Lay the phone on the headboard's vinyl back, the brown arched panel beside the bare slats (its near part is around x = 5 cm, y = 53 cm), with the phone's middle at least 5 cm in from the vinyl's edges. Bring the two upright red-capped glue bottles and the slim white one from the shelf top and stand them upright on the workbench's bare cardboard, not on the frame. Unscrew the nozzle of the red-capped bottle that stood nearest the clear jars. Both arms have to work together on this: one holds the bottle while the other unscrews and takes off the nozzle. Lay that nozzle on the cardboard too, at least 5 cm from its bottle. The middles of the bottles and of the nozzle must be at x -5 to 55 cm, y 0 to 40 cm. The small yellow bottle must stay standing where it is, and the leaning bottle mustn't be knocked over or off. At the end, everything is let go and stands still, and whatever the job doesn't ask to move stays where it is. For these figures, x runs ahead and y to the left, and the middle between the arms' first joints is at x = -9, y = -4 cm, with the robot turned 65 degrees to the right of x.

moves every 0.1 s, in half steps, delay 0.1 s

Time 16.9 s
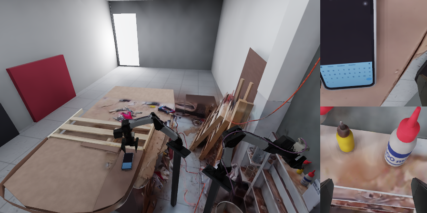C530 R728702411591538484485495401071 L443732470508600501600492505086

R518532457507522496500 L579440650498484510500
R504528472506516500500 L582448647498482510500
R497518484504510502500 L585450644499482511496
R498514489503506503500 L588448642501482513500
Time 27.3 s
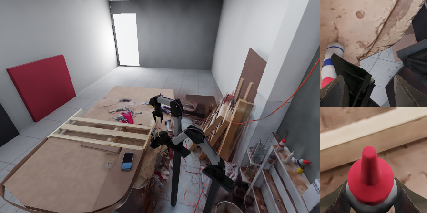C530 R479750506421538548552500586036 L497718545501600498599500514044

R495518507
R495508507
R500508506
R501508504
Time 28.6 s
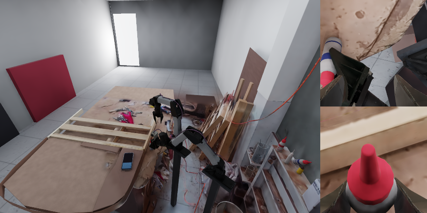C530 R478752506420535548551499586036 L497718545501600498599500514044

R503506500
R501504501499502499522
R501502501499502499522
R519492488499502499519
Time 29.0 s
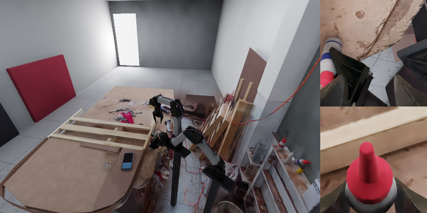C530 R479754507420537548551499586056 L497718545501600498599500514044

R534468475
R555446453
R564406448505500509500
R568366435508496515500
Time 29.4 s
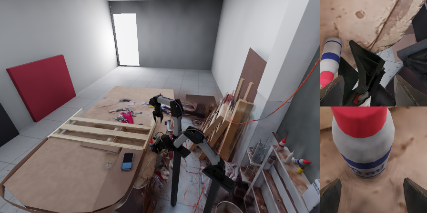C530 R487759502423543547552499586057 L497718545501600498599500514044

R578354422508494515500
R585358407506492513500
R589366398505490512500
R590376394504488510500
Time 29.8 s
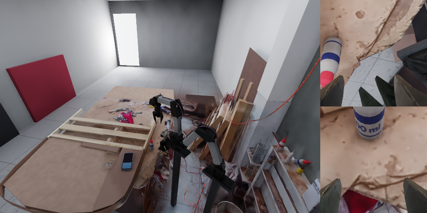C530 R503741492422540547551499586057 L497718545501600498599500514044

R589382387504486510500
R595384393504488510500
R601388397504490510500
R610392416505498512500
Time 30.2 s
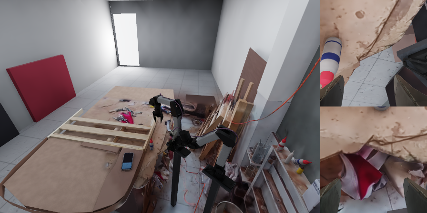C530 R521725477420540545548499588057 L497718545501600498599500514044

R620400432505506512500
R630416471505520512500
R640432506504534510500
R647452540502548509500
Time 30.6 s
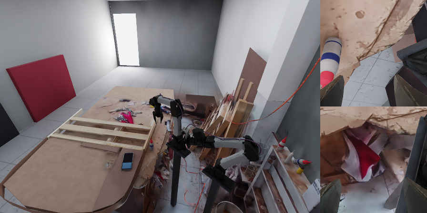C530 R545709468422538550554498584057 L497718545501600498599500514044

R649464554502556509500
R647470561502560509500
R646472560504562507500
R644474558504564507500
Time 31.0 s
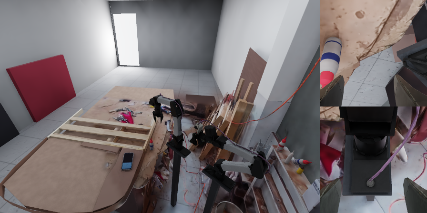C530 R572706480446538575580498560057 L497718545501600498599500514044

R643468557507564507500
R643464548510564508500
R643464538510564508500
R645466520510564505500
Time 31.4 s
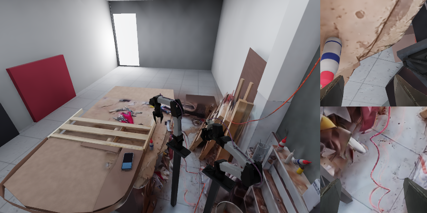C530 R599705490482538591598498520057 L497718545501600498599500514044

R648468509510564505500
R649472495508566503500
R649474486508564503500
R649474473510564502500
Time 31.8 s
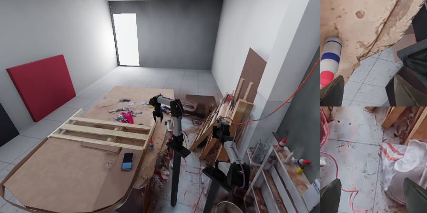C530 R624704491516538591599498484057 L497718545501600498599500514044

R649474465510564499500
R642474458510560499500
R641474453511558498500
R639476447510556496500
